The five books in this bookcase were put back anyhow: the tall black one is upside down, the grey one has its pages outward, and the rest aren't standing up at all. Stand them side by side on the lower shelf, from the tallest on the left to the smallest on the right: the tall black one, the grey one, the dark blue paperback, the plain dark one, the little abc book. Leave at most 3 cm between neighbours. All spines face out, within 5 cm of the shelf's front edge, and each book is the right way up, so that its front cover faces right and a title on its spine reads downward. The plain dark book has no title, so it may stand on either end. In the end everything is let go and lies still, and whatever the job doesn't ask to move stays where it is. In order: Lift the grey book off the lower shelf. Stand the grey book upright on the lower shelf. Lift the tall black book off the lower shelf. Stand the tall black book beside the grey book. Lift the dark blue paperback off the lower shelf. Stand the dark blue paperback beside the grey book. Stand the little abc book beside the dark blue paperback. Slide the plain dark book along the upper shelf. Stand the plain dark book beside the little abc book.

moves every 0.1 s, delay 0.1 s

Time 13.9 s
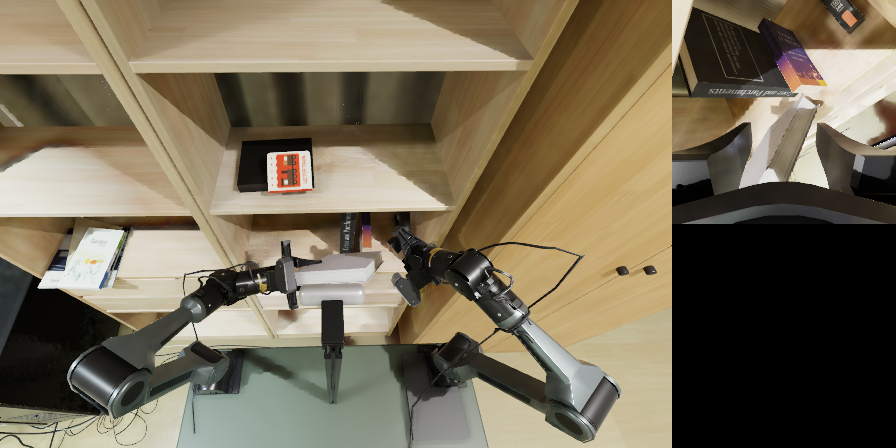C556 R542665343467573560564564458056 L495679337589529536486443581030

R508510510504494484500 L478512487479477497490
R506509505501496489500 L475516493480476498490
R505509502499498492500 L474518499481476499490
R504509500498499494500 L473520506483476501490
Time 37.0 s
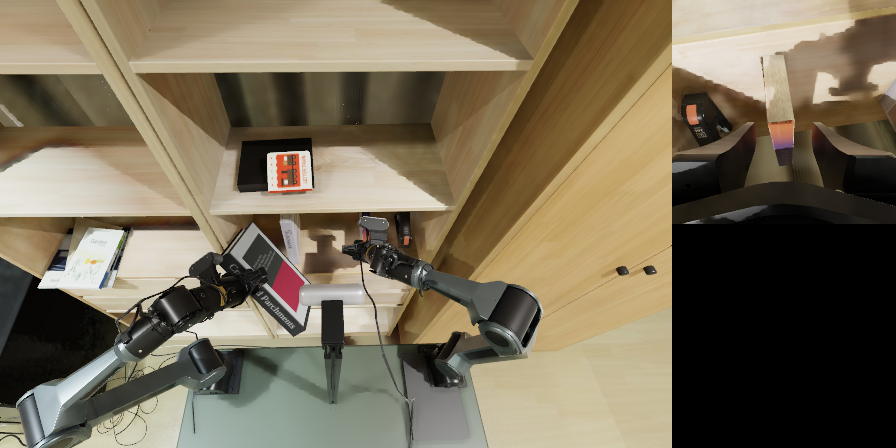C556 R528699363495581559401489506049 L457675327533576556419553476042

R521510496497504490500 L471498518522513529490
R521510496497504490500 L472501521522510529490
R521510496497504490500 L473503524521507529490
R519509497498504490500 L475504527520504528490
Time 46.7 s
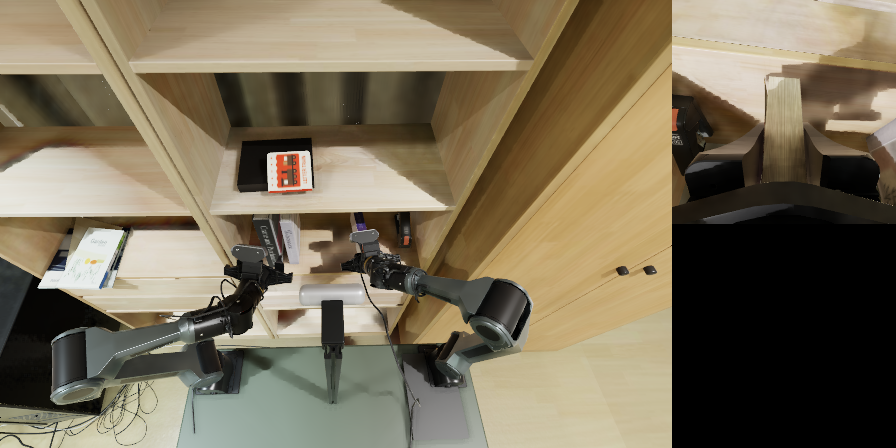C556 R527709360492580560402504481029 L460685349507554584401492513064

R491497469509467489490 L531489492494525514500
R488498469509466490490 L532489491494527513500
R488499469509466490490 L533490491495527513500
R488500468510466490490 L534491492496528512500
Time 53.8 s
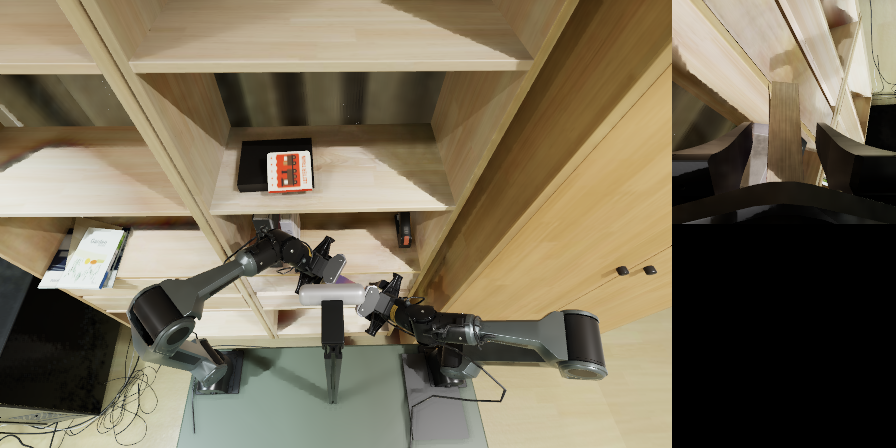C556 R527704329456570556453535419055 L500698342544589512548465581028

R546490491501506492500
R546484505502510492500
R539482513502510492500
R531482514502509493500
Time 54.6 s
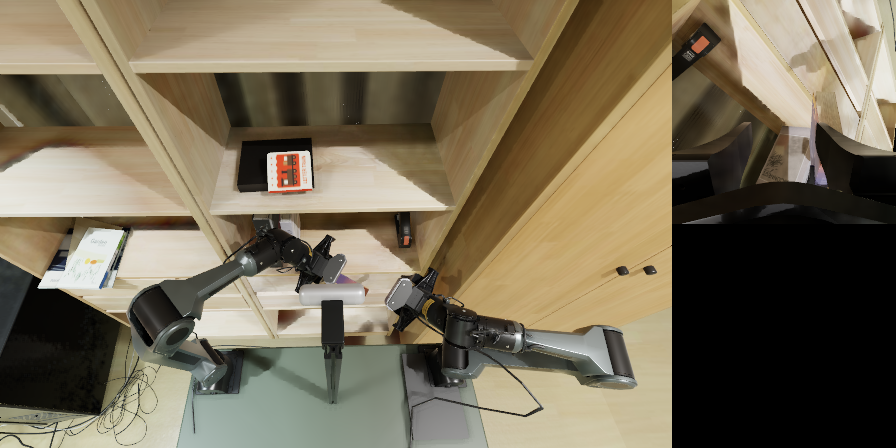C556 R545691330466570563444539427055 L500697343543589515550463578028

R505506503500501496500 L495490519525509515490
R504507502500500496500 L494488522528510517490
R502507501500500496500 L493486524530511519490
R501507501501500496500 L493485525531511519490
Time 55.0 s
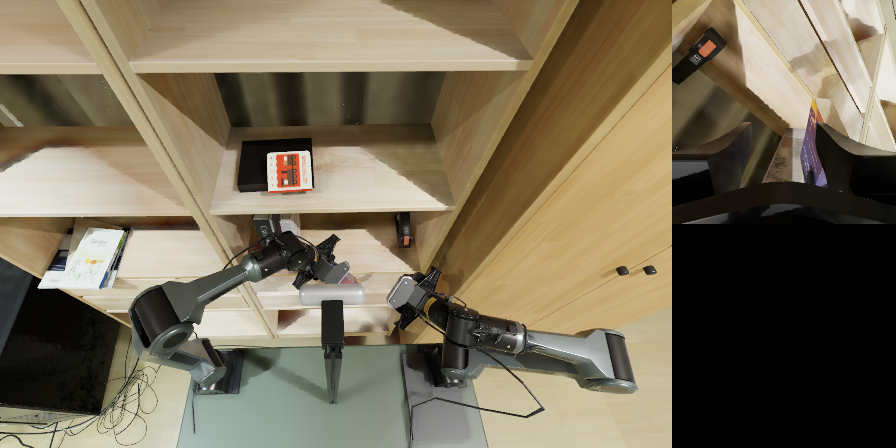C556 R546690330468570564443540428055 L499695348530590532565456562028

R501507501500499496500 L491485525531510521490
R502506501500500496500 L489486525532510522490
R502505501500500497500 L487488525531509523490
R500504500 L485492524530508524490
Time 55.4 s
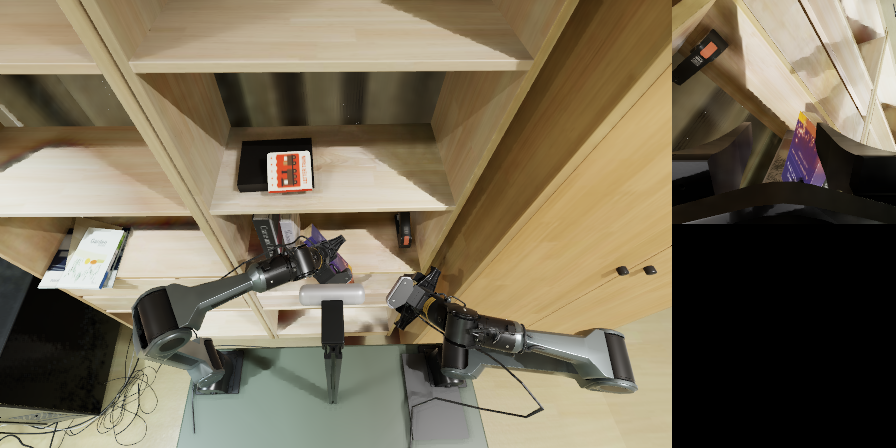C556 R546691331469570564444541428055 L497690354519582555579455540028

R500503500 L483495524530507526490
L481495524530506527490
L480495524530506527490
L479493523530505526490
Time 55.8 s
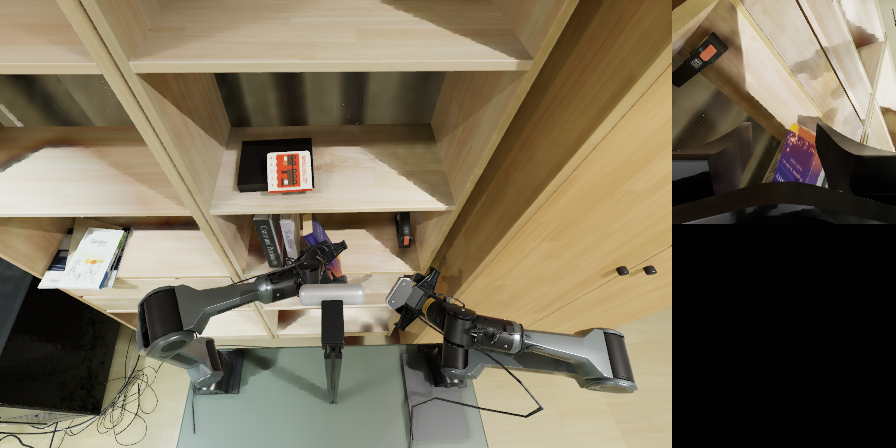C556 R546692331470571564444541428055 L493689359508568572591465523028

L479493522530505526490
L479492522530504526490
L481492520528504524490
L483492518527504522490
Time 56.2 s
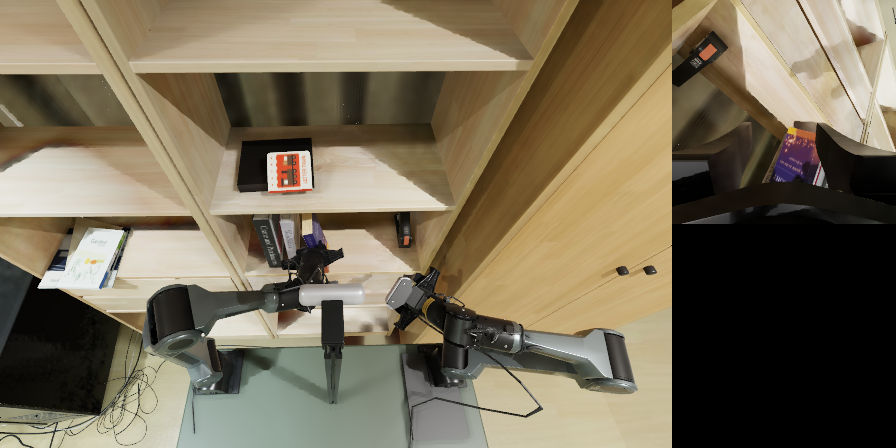C556 R546692331470571564444541428055 L489692363502553585598481510028

L485490515524503519490
L487488513521502516490
L490484511518501512490
L491480509516500510490
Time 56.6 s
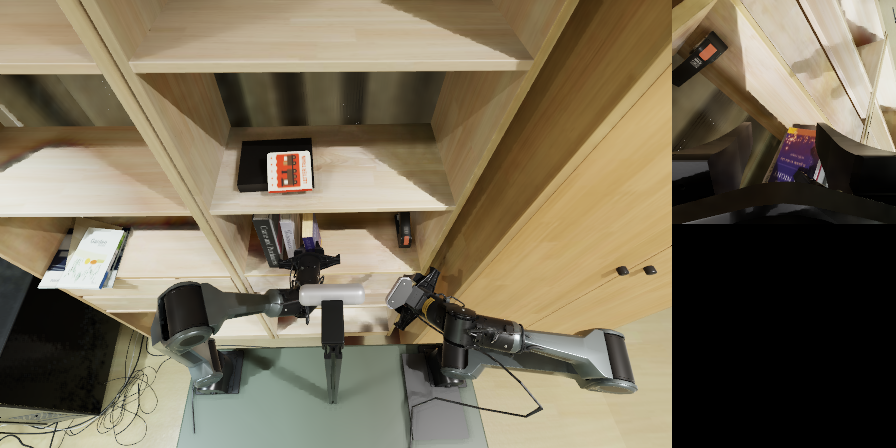C556 R546692331470571564444541428055 L487696365500545589600492504028

L491479509516499509490
L490479509515498508490
L490479508515498508490
L490479508515498508490
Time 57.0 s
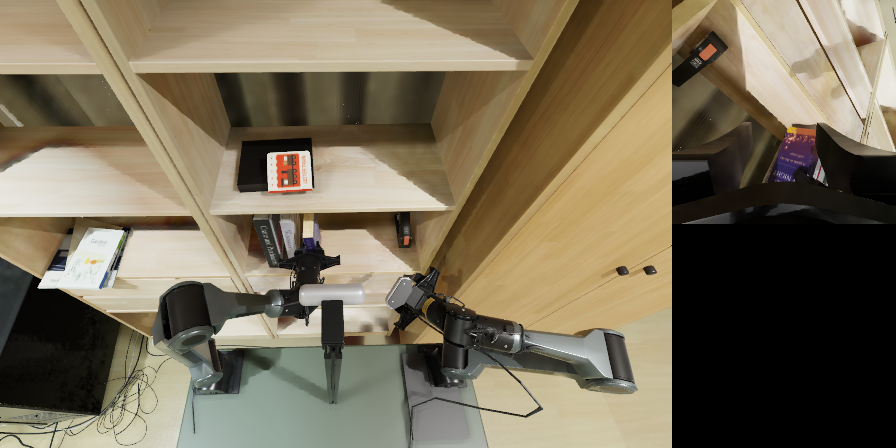C556 R546692331470571564444541428055 L487696365501543590600493503028

L491479508514498508490
L493481507512498506490
L494483505509498504490
L494487504507498503490
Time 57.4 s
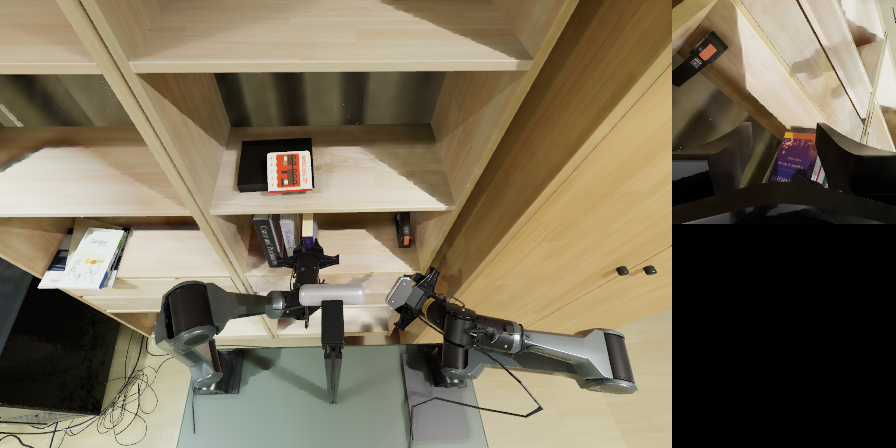C556 R546692331470571564444541428055 L486693367499536593600498502028

L495492502504498502490
L497495501
L498498501
hold
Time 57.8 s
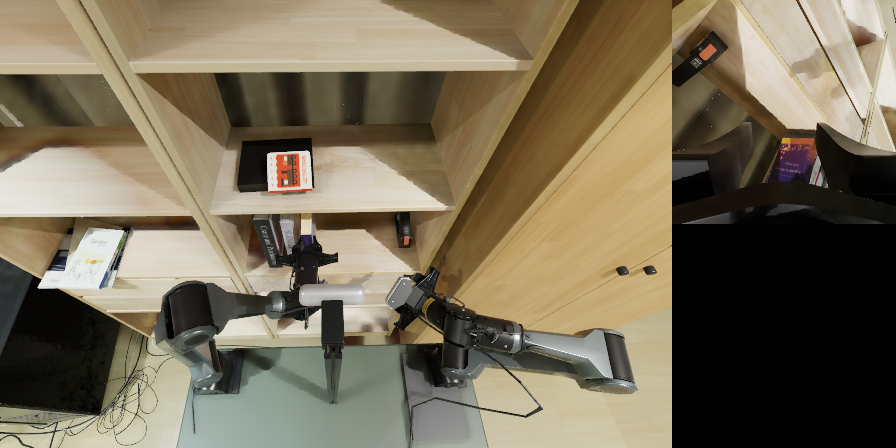C556 R546692331470571564444541428055 L485691367497532595600499504028

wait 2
L502504505496501500490
L503508509491501500490
L503515512489501499490
L501520512488501498490
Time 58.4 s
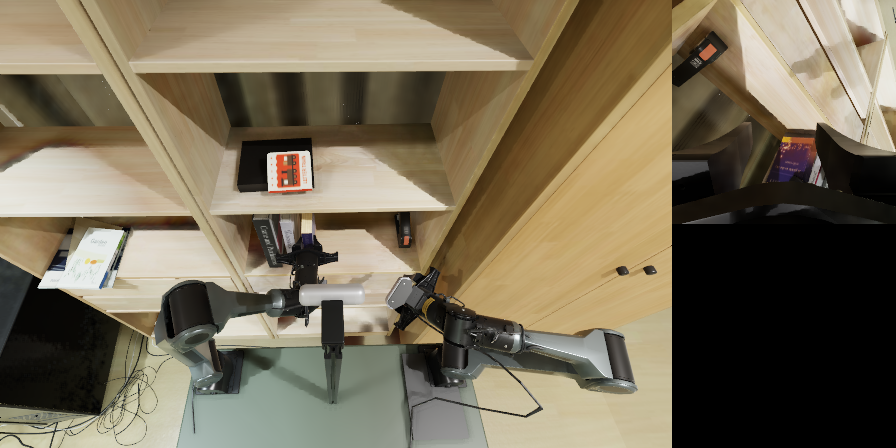C556 R546692331470571564444541428055 L485692369497536593600501503028

L500522508491500498490
L500521504493500499490
L501519502496500498490
L501518500497500497490
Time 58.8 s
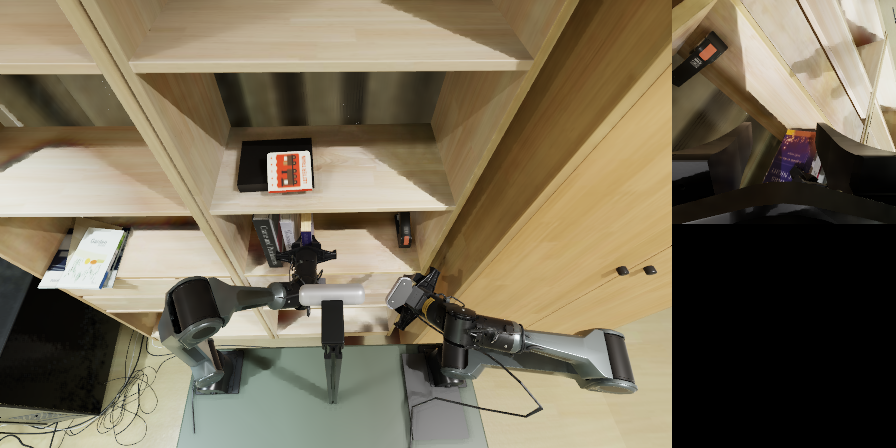C556 R546692331470571564444541428055 L483698371496542590600502504028

L500518500498500497506
L500517499
L500512500498499498514
L499510499498499498500
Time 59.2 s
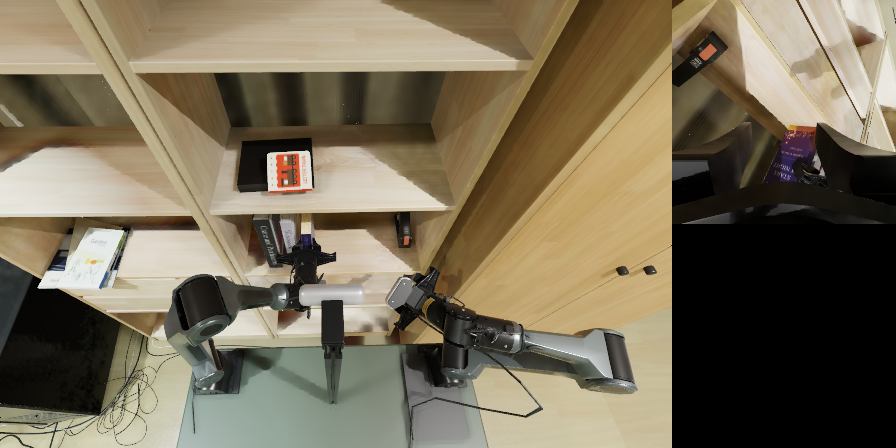C556 R546692331470571564444541428055 L483701372496542591600501504031

L499510499497499499496
L499509498496499499489
L499510498496499499495
L499510498496499499500
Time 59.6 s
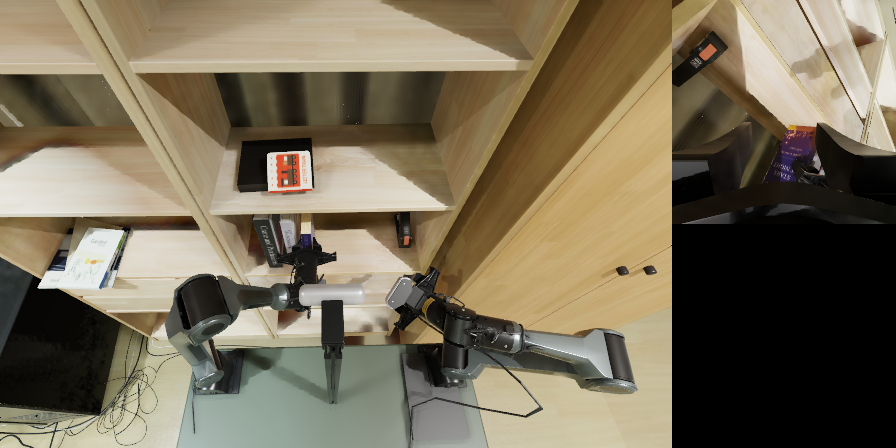C556 R546692331470571564444541428055 L483701372496541591600501504030

L499509498496500499500
L500507498497500499500
L500505499498500499508
L500504499499501500508
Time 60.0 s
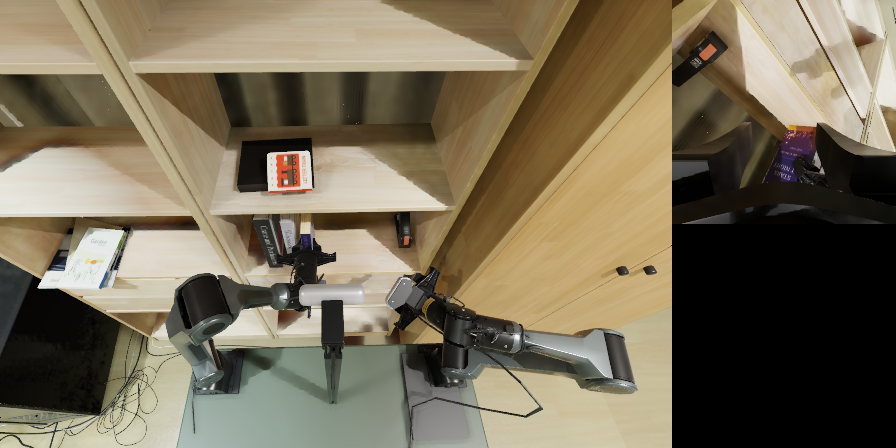C556 R546692331470571564444541428055 L483703372496543590600501504032

L500502500
L499501500
hold
hold
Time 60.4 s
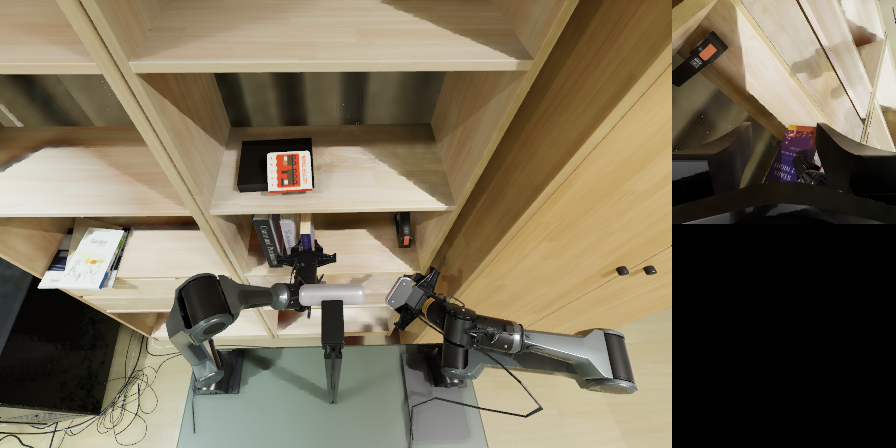C556 R546692331470571564444541428055 L483704371497544590600500504038

hold
hold
hold
hold
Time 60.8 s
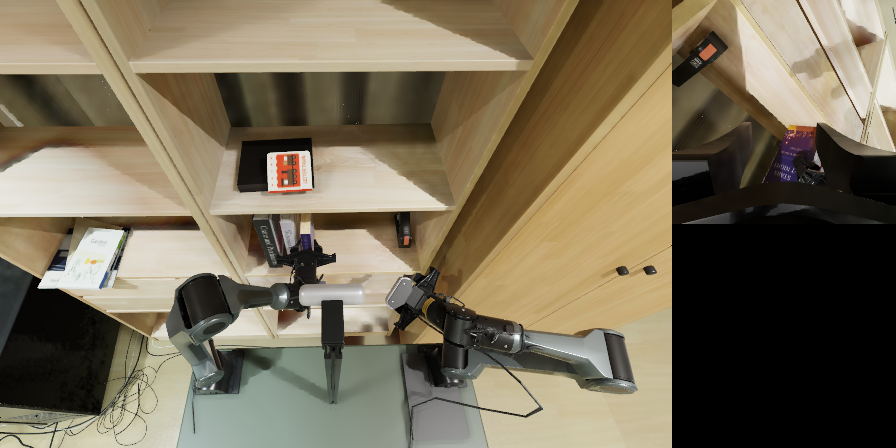C556 R546692331470571564444541428055 L483704372496544590600501504038

L500498492
L500497485
L501493475499500500500
L500488470
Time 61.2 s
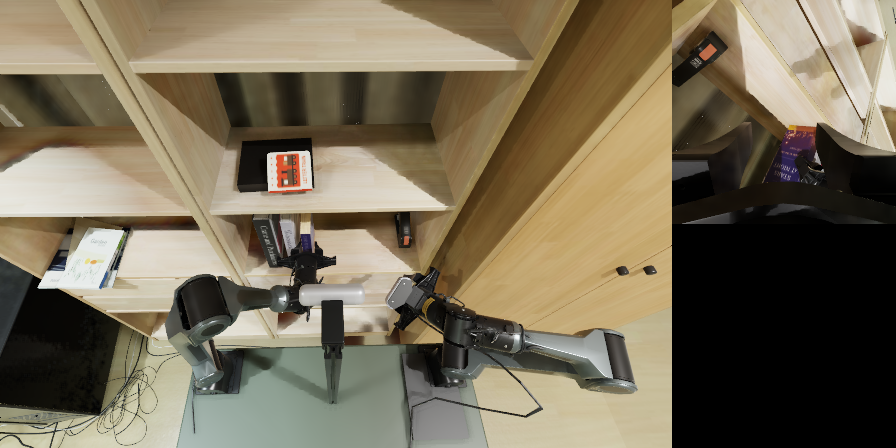C556 R546692331470571564444541428055 L484704369498544590600501502038

L500477464500498496500
L500468460500498491500
L499453467500496479500
L498444475499494468500
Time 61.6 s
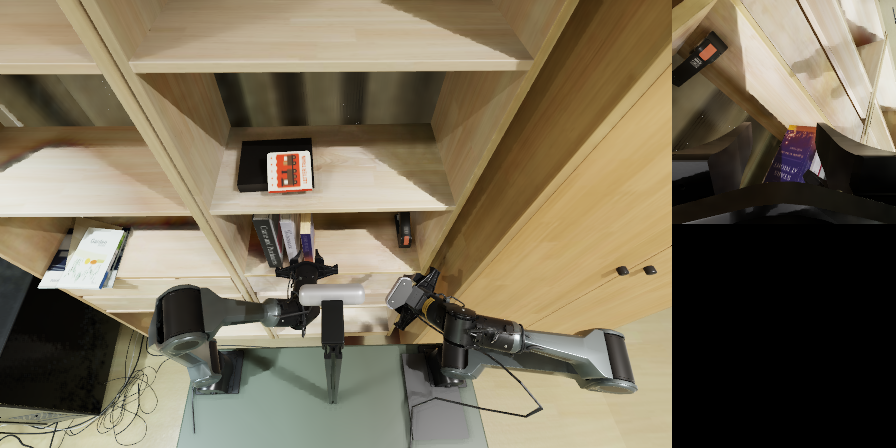C556 R546692331470571564444541428055 L485695358501544590600492503038

L497437484498493460508
L500433488497493456508
L501431490497494454500
L501431490497496454500
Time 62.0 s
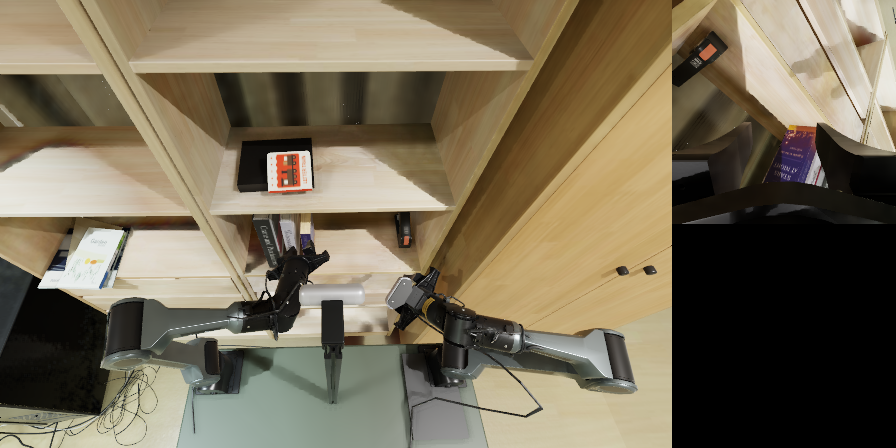C556 R546692331470571564444541428055 L483674353510542590586451513045

L501432492497497454500
L501431495497499454500
L501435501498499457500
L503439506499499460500
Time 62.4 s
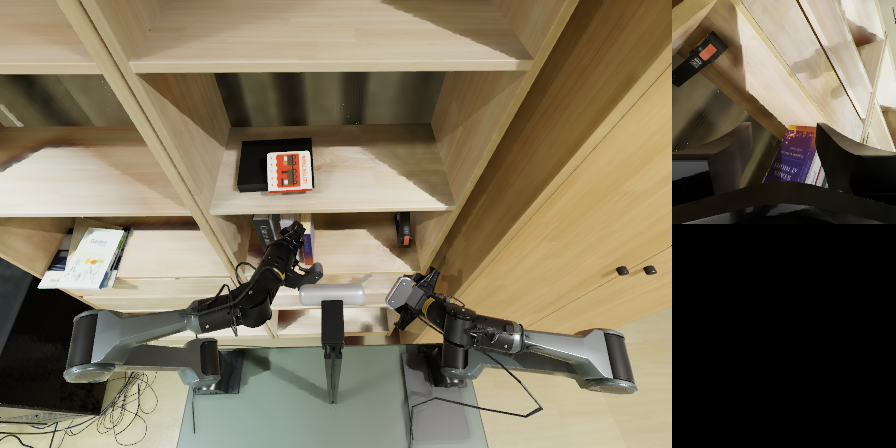C556 R546692331470571564444541428055 L478653351520536591551417522045

L507449511501500467500
L511457514502501472500
L515468513503503479500
L518475512503505484500
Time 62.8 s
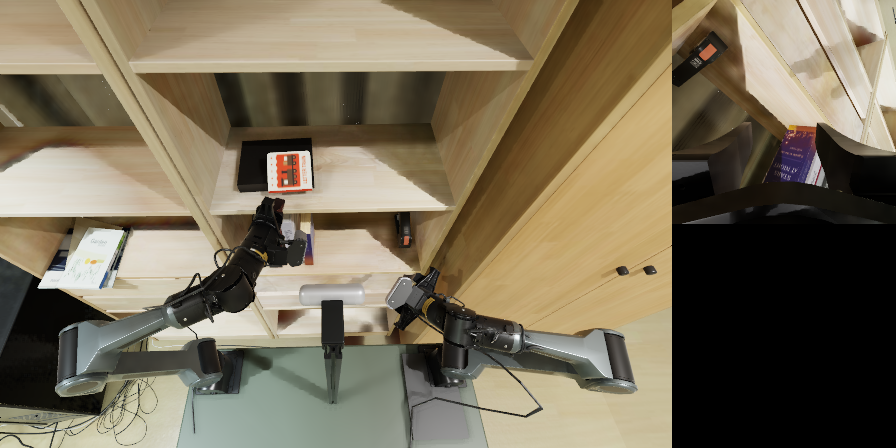C556 R546692331470571564444541428055 L472639355520529593517405526045

L522483507503507490500
L524487503503508494500
L526490500503509496500
L526491500503509497500
